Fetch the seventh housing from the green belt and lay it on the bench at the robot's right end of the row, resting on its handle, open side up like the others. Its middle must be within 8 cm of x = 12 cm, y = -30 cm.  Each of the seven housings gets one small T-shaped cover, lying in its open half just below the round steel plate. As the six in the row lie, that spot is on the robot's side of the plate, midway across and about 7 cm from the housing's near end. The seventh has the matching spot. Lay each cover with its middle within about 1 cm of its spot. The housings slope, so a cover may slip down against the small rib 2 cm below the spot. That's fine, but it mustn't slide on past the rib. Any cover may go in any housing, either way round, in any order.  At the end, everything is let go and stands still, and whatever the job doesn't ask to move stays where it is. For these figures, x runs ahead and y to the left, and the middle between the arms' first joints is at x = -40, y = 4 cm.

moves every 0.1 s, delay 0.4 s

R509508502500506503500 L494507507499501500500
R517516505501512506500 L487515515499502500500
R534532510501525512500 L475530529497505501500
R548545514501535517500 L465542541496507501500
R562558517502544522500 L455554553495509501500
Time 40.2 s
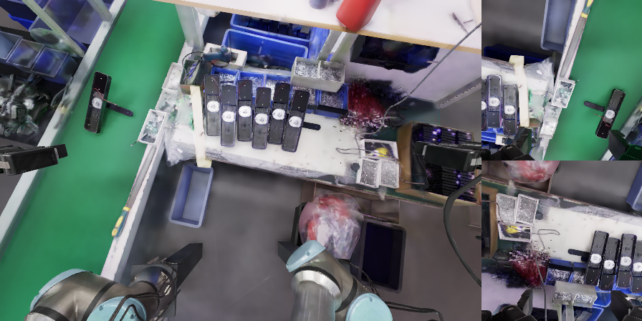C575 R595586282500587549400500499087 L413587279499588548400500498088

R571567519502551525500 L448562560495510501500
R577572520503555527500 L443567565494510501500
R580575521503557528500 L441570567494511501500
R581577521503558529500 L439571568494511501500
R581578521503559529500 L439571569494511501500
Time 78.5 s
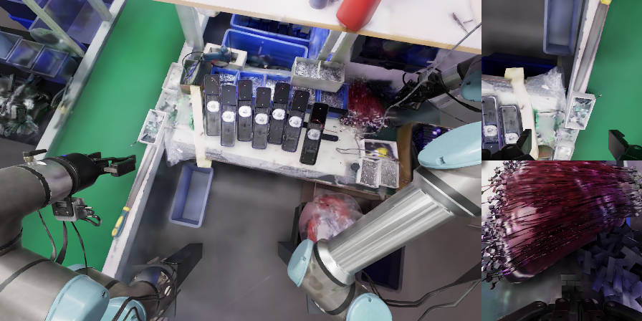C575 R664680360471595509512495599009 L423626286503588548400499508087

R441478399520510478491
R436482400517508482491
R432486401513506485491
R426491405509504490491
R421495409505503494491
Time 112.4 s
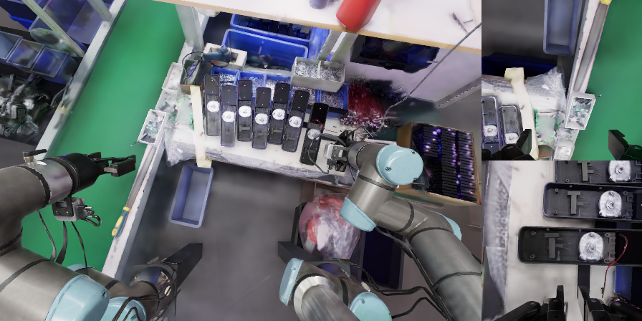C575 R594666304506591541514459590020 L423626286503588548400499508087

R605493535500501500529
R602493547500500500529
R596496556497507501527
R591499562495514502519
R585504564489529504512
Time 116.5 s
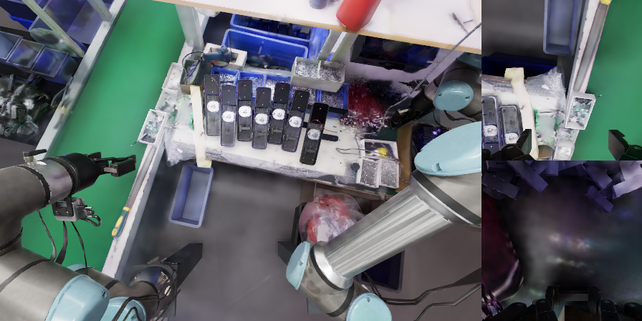C575 R674692341503598481599500515042 L423626286503588548400499508087

R509498535519500503490
R507500526513500502490
R505502516508500501490
R503503509504500501514
R502503504502500500512
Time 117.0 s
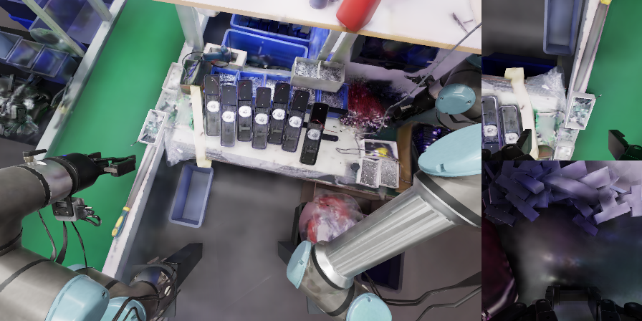C575 R675691349500600496599500515042 L423626286503588548400499508087

R502491502501499500512
R502481501501498500512
R502481501501481500506
R502481501500465499494
R503485501500447499488
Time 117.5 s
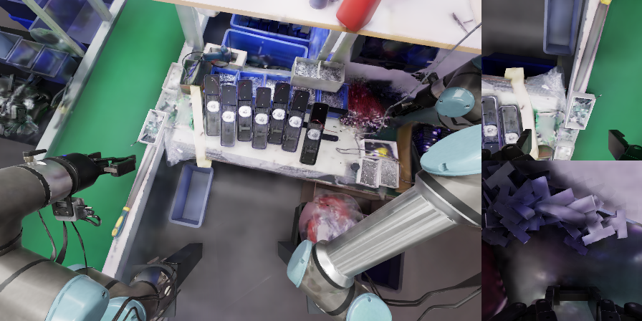C575 R676692353499600503599501515042 L423626286503588548400499508087

R503490501500435498488
R503493501500427498485
R504495501499423498488
R503497501499421498485
R503498501499420498487
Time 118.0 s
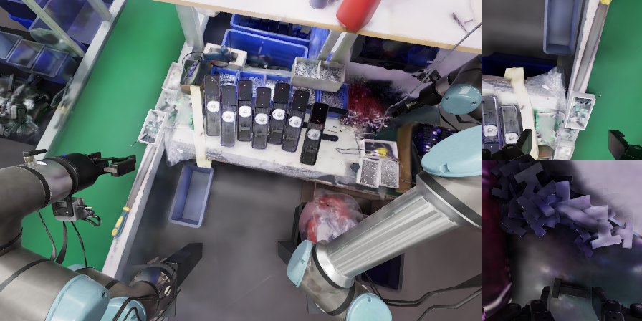C575 R676688353498600502589500545048 L423626286503588548400499508087

R502499501499427498487
R503500500499433498490
R502507500499452499493
R502514500499469499500
R501517501500483500500
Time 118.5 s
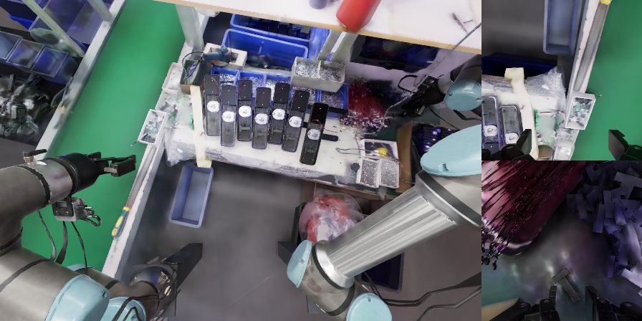C575 R678687354499600500523500597031 L423626286503588548400499508087

R501518501500491500500
R501514501500496500500
R500510500
R500506500
R500503500
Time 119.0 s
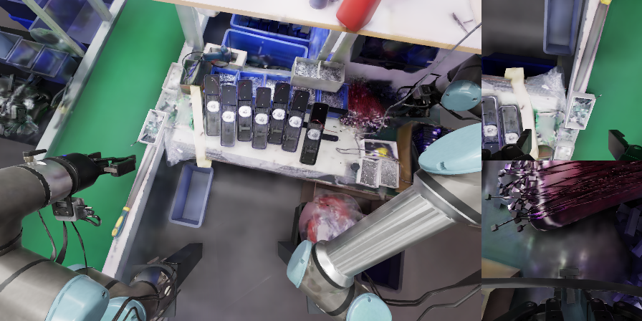C575 R678690354500600500490500599025 L423626286503588548400499508087

hold
hold
hold
hold
hold
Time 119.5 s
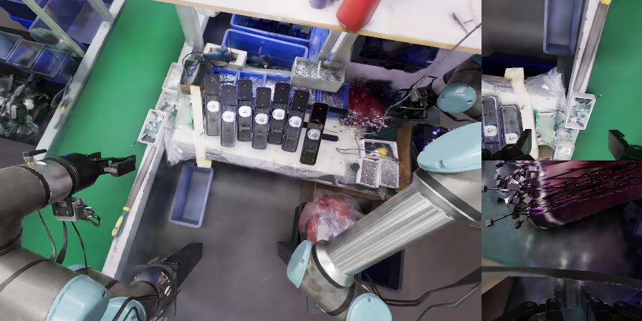C575 R678692354500600500489500599025 L423626286503588548400499508087

R499500500
R500500500500500500475
R500500500500500500475
R500500500500500500475
hold
R500488498500500500485
R500476497500500500491
R492453495505504500491
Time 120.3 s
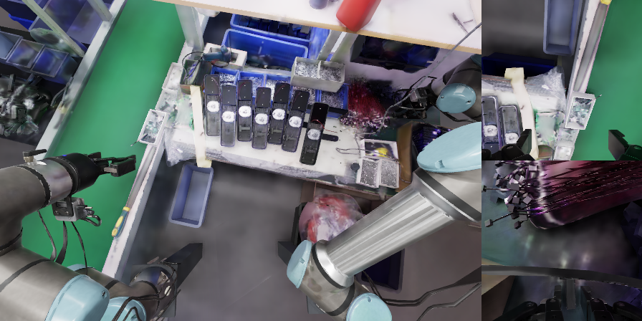C575 R678692354500600500488500599016 L423626286503588548400499508087

R485432494511507499491
R467432477517512499491
R451438461521515499491
R438451444523516499491
R430463432523517499491
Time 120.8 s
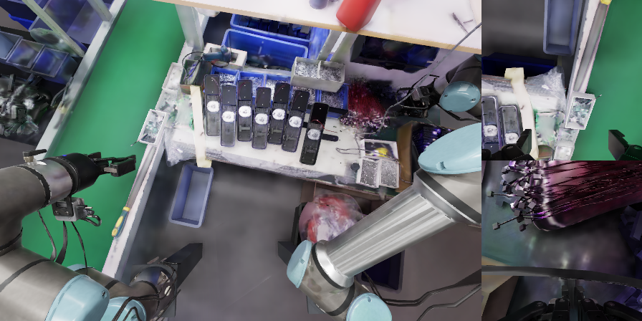C575 R676684353500600503490497600009 L423626286503588548400499508087

R425471424523517499491
R423476420523517499491
R422481418520515499491
R421485417518513499491
R421490417512509499491
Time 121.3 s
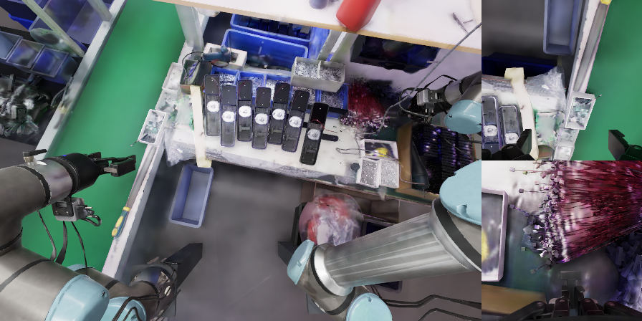C575 R661670339503597522505477597009 L423626286503588548400499508087

R420494416508506500491
R414497425504503500491
R409499433
R401501455501499500491
R395503473501498500491
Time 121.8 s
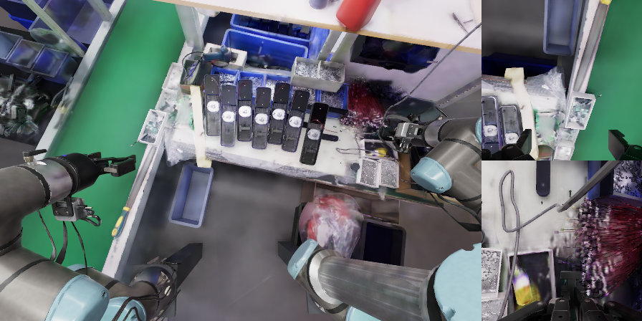C575 R637665315508592539517461590009 L423626286503588548400499508087

R391503492501497500491
R389504506501496500491
R388503515501496500491
R388503520501496500491
R387504522500496500491
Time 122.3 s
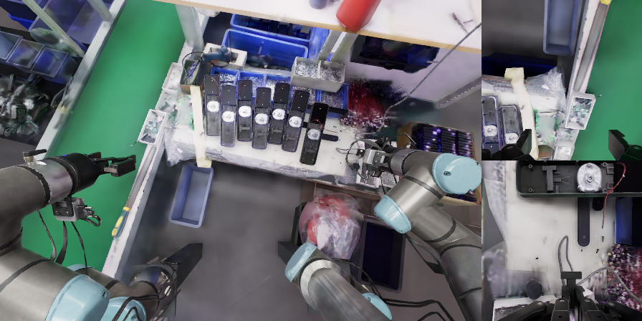C575 R605666300507591540517459590009 L423626286503588548400499508087

R387502525500496500491
R387502525500496500491
R386502526501496500491
R386503526501496500491
R386503526501496500491
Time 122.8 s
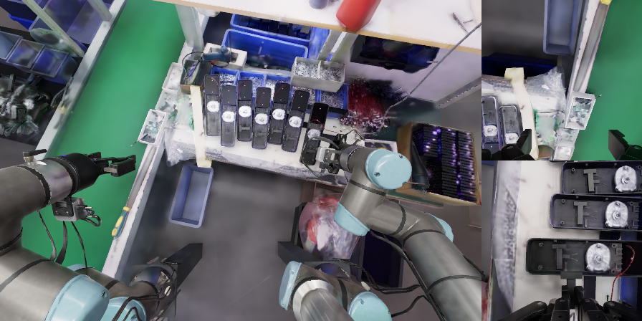C575 R575667305506591541513459590009 L423626286503588548400499508087

R386503526501496500491
R386503525501496500491
R386507527500496500491
R387511528500496500491
R394517529500496500491
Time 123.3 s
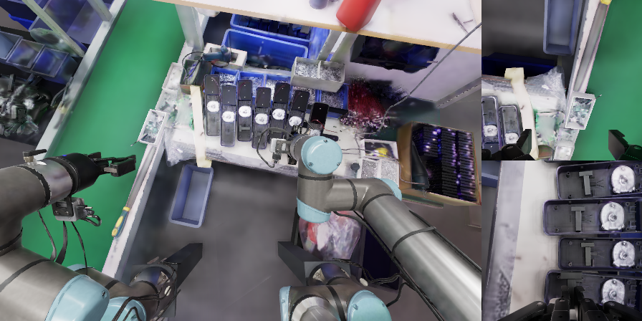C575 R538668314504591541509459591009 L423626286503588548400499508087

R402522530500496500491
R420522527
R437521523
R458515516
R475510510
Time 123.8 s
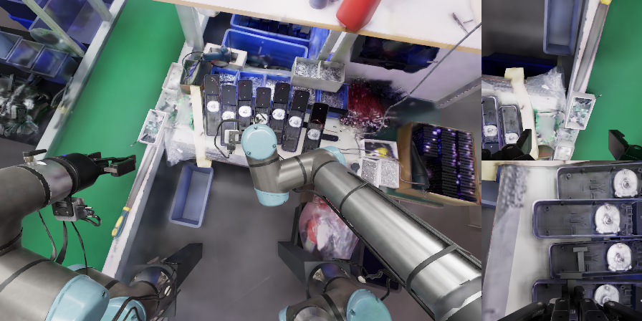C575 R506672322502591541505459591009 L423626286503588548400499508087

R486505506
R493502503
R497501502
R498500501
hold
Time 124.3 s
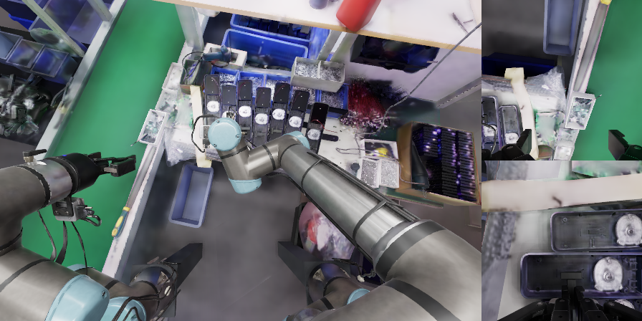C575 R494676327502591541503459591009 L423626286503588548400499508087

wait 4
R500506503
R500513506
R500517508
R500519509
R500517509
R500515508
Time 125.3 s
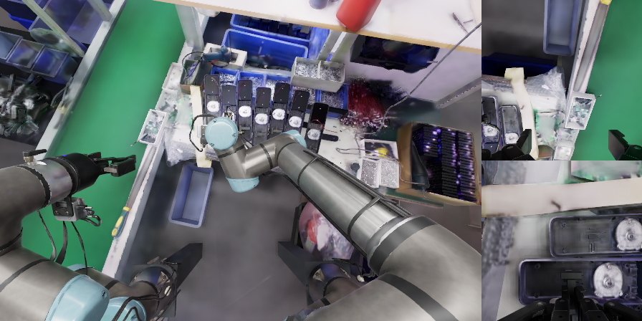C575 R493678327502591541503459591009 L423626286503588548400499508087

R500511506
R501508505
R501505503500499500514
R501504502500499500511
R500491496500499500511
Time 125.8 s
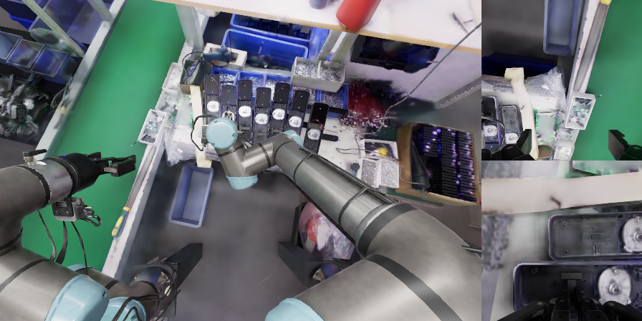C575 R493683330502591541504459591009 L423626286503588548400499508087

R500479491500500500511
R514464481500501500508
R527452472
R553455467500502500500
R575462466500503500500
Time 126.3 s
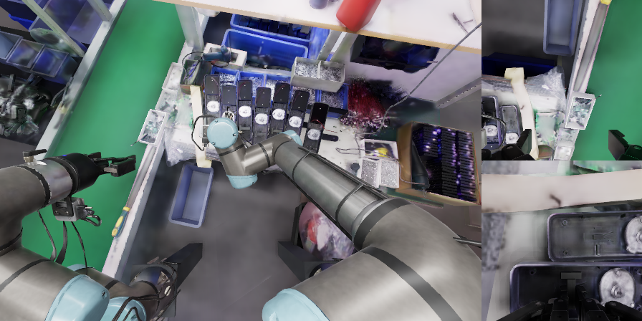C575 R493682330502591541503459591021 L423626286503588548400499508087

R592474467500503500500
R602483469500504500500
R608489470500504500500
R610493471500504500500
R611495472500504500500
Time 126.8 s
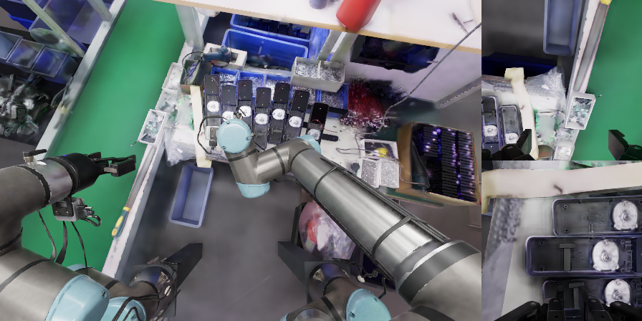C575 R509670321503591541505459591020 L423626286503588548400499508087

R612496472501504500500
R612496473501504500500
R612496473501504500500
R612496472500504500500
R612496472500504500500
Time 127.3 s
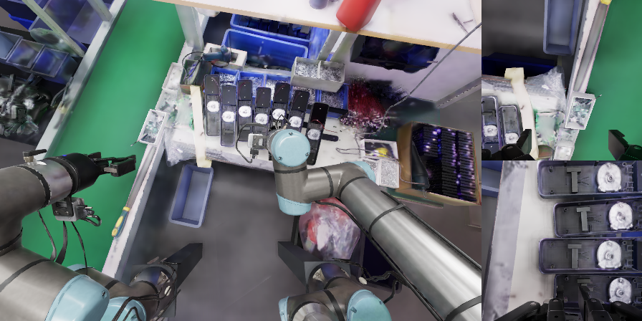C575 R539668314504591541509459591020 L423626286503588548400499508087

R612497472500504500500
R612497472500504500500
R612497473500504500500
R612497474500504500500
R613496484500504500500
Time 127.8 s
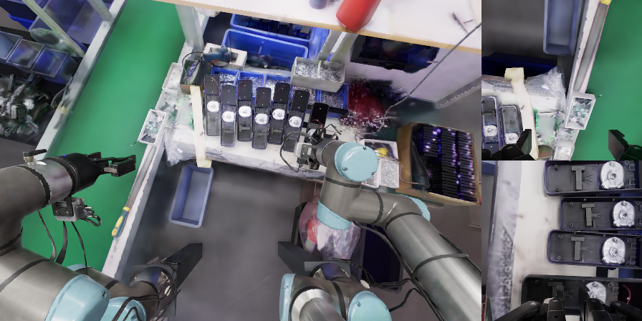C575 R576666305506591541513459590020 L423626286503588548400499508087

R613496493500504500500
R610495512501503500518
R608494528501502500518
R603495544501501500532
R599496555500501500532
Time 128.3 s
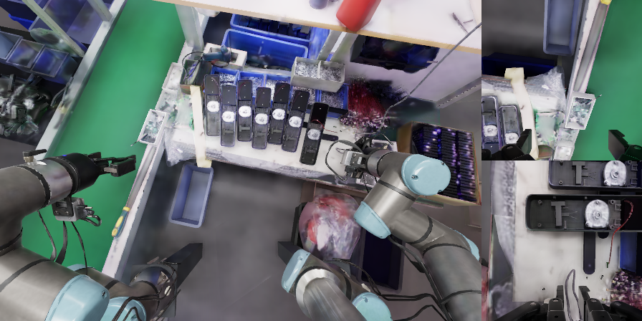C575 R610665300508591540517459590020 L423626286503588548400499508087

R597498561498507501527
R596499565495514502518
R596502565492524504510
R596503565489533505500
R595505564487539505500
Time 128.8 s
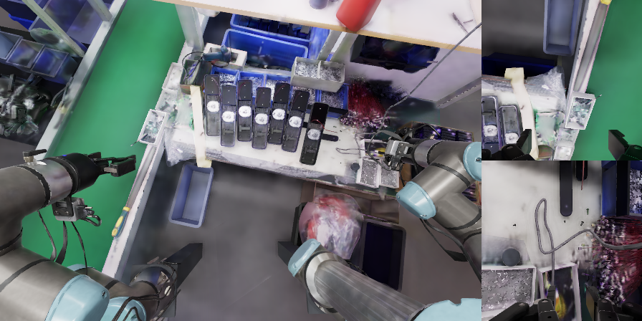C575 R638664311509591540518459589046 L423626286503588548400499508087

R595506563486542505500
R595510560484545506500
R595514558484547506500
R576519541482552507500
R558523525480557507500
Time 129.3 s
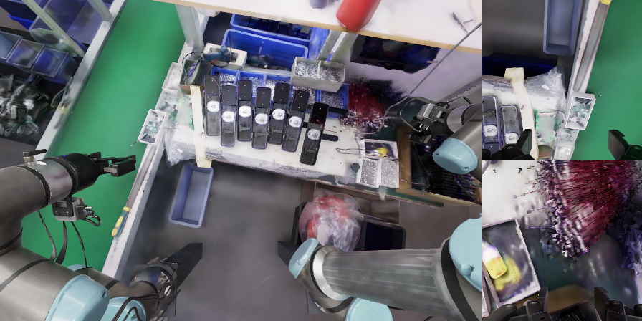C575 R667664330514595527546469583056 L423626286503588548400499508087

R538528508479561507500
R525531496478564508500
R516534489477563508500
R511535485478563508500
R506540483482550506500
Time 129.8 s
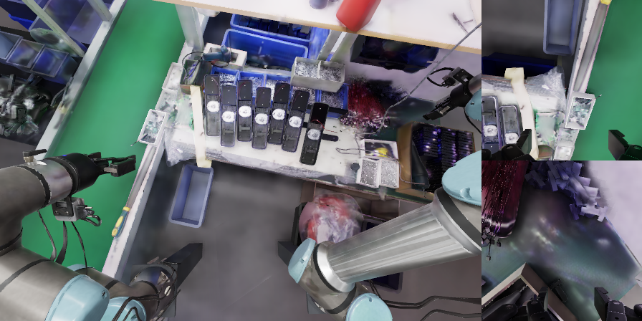C575 R690669343515599501585487551056 L423626286503588548400499508087

R503544481486538504500
R501542483491524502500
R499540485495513501500
R499533489497507501500
R499528492498503501500
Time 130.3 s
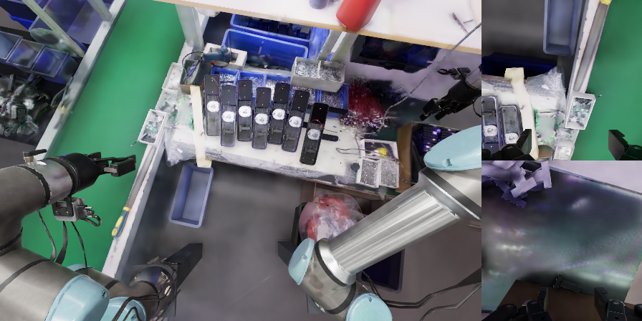C575 R694680340499597475600500494056 L423626286503588548400499508087

R499520495
R500513497
R500508498
R500505499
R500504499
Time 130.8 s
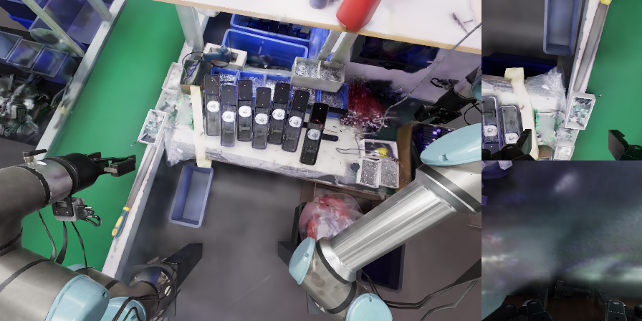C575 R693690336495595471599500483056 L423626286503588548400499508087

R500503499
R500502499
hold
hold
hold
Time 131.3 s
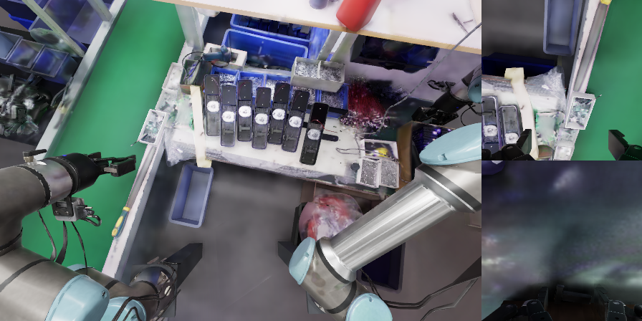C575 R693692336494595470599501483056 L423626286503588548400499508087

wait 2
R501499500501500500460
R501499501501500500460
R500499501501500500460
hold
R501496506504500499460
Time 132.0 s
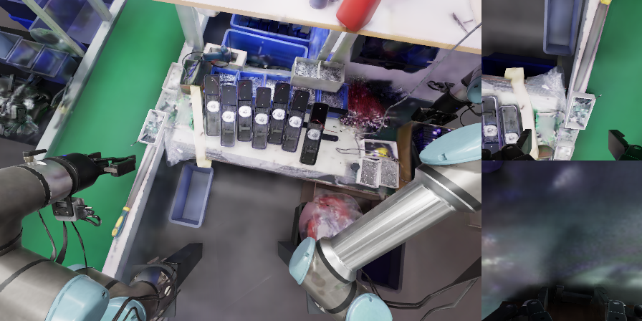C575 R693692336494595470598501483056 L423626286503588548400499508087

R502494511507500498460
R504492520514500497460
R506490528519500496460
R507493534523500496490
R507496537525500495490
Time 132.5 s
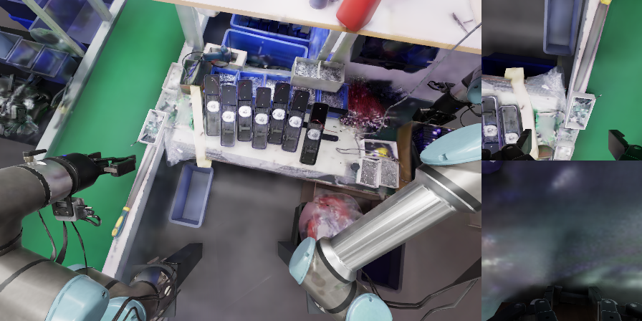C575 R693692337495596473598501483044 L423626286503588548400499508087

R507499534522500496490
R506501529518500496490
R504501520513500498490
R502501512508500498490
R501501507504500499514
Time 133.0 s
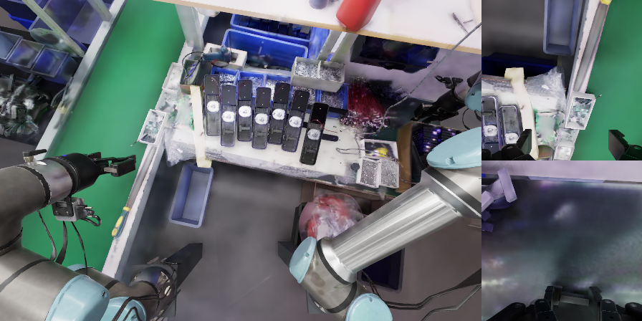C575 R695691345498600493598501482044 L423626286503588548400499508087

R501500503502500499511
R500491501501498500510
R500481500500496500510
R501481499498477499500
R501482499496460497491
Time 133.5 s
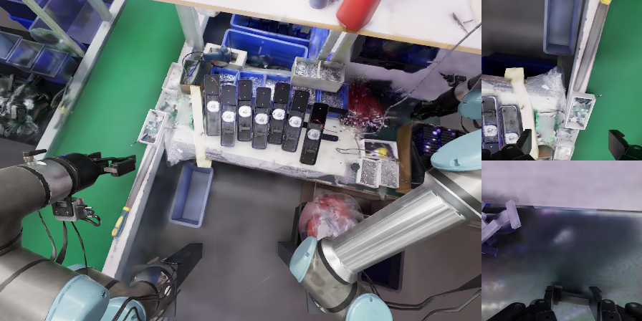C575 R696691350500600504598500482044 L423626286503588548400499508087

R502487499494442496485
R502491499492429495485
R502494499491422495478
R502497498490418495482
R502500498490421495484
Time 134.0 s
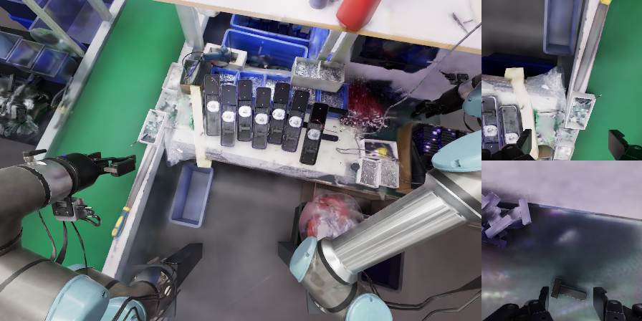C575 R696687350501600501599499511052 L423626286503588548400499508087

R501501498491426495487
R501508499493444496491
R500515499495461498494
R500517499497477499500
R500519500498488499500
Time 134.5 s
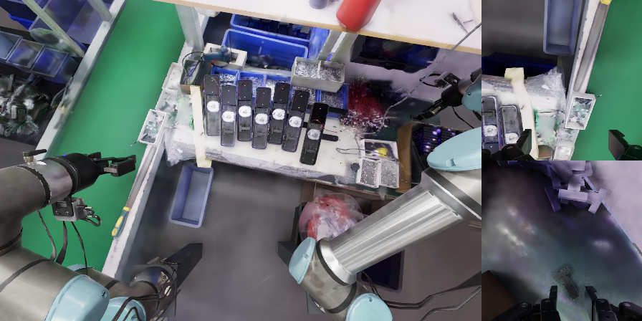C575 R698686349508600496561498579030 L423626286503588548400499508087

R499517500499494500500
R499512500
R499508500
R499505500
R499503500
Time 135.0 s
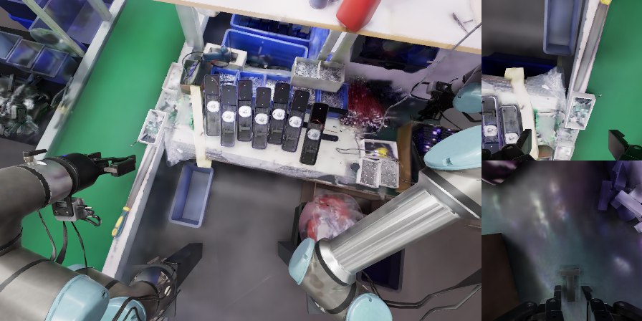C575 R698690349511599495539500592025 L423626286503588548400499508087

R499502500
hold
hold
hold
hold
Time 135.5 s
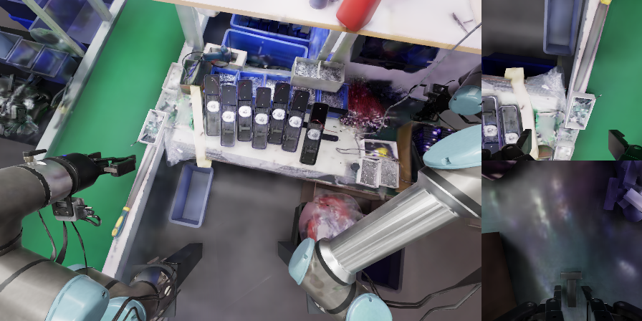C575 R698692349511599495538500593025 L423626286503588548400499508087

hold
R500499500500501500475
R500500500500501500475
R500500500500501500475
hold
R498487501500500500485
R496475501500500500491
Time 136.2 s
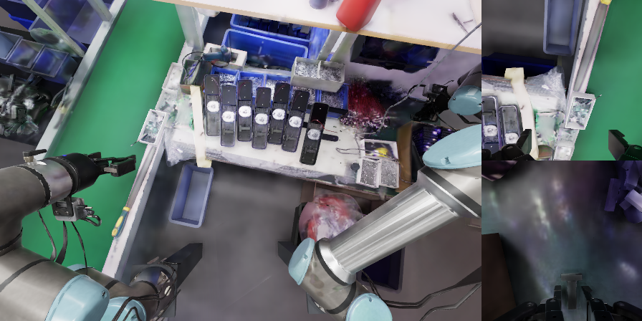C575 R697692349511599495538501593025 L423626286503588548400499508087

R482456505504498499491
R469438509508496499491
R447432505513494499491
R430431501516492499491
R419443482519491499491
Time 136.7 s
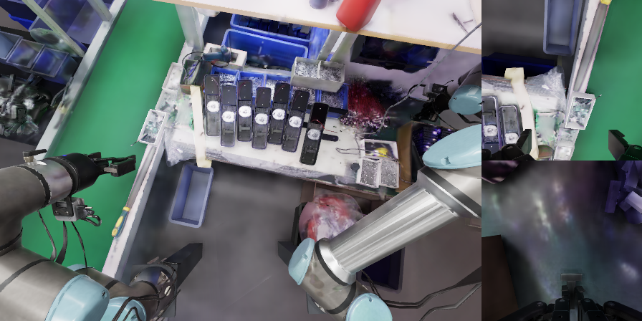C575 R696687349510599495538500593009 L423626286503588548400499508087

R413455464520490499491
R411468447521490499491
R411478435521490499491
R411484428521490499491
R413487424521490499491
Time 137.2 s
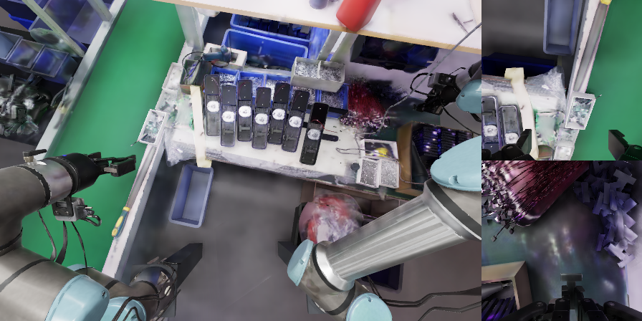C575 R676670347511599512531485594009 L423626286503588548400499508087

R414491421518491499491
R414493419515493499491
R415497418510495500491
R416500418506497500491
R410502427504498500491
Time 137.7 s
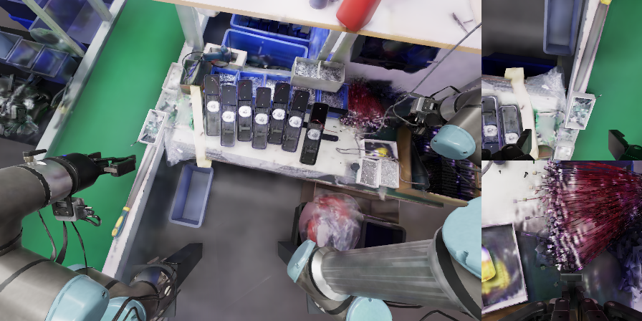C575 R653665329509594532522467592009 L423626286503588548400499508087

R405504437
R398504460501498498491
R392504480501497498491
R390504499500496497491
R388503513500496497491
